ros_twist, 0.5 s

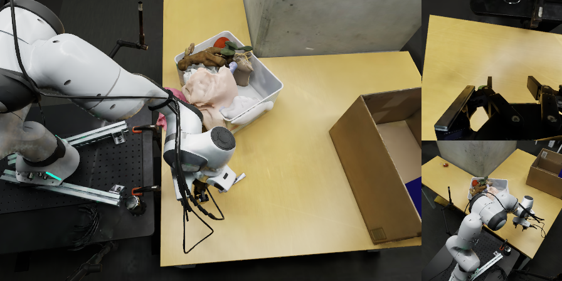R 493 -158 99, -26 -10 -96, -17 98 -6, 62. Camera 524 -421 1017, 4 44 -89, 100 -8 1

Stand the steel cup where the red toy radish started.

twist: {linear: {x: -0.226, y: -0.057, z: 0.053}, angular: {x: 0.08, y: -0.21, z: -0.47}}
gripper: {position: 0.079}
